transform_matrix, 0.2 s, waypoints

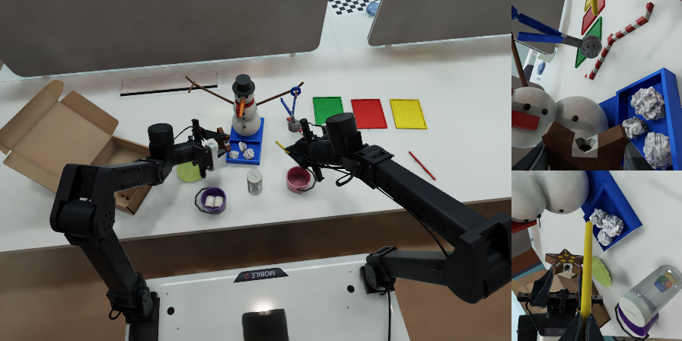R 322 -115 168, 53 62 -58, -58 -24 -78, 6. L 407 62 110, 34 -90 -28, -58 3 -82, 48. Camera -101 5 824, 49 -3 -87, -11 -99 -2
right matrix: 0.618 -0.580 0.530 0.322 -0.751 -0.238 0.616 -0.115 -0.231 -0.779 -0.583 0.168; gripper: 0.006
left matrix: -0.741 -0.577 0.343 0.407 -0.439 0.031 -0.898 0.062 0.508 -0.816 -0.276 0.110; gripper: 0.048

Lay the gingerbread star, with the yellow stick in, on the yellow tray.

right matrix: 0.705 -0.503 0.500 0.316 -0.651 -0.177 0.738 -0.086 -0.283 -0.846 -0.452 0.188; gripper: 0.000
left matrix: -0.797 -0.519 0.309 0.411 -0.334 -0.047 -0.941 0.032 0.503 -0.854 -0.136 0.126; gripper: 0.003
